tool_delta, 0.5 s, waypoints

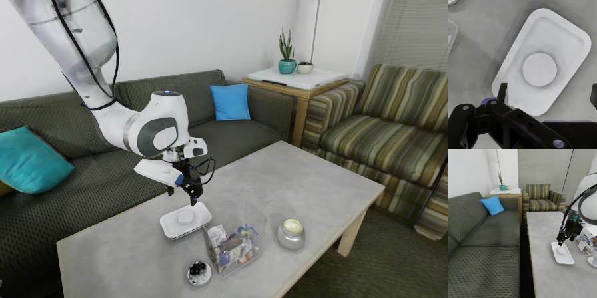R -142 490 540, -1 100 0, -86 0 50, 88. Camera 606, -1 49 87, 100 2 0

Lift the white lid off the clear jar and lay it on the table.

R499501496500500500500
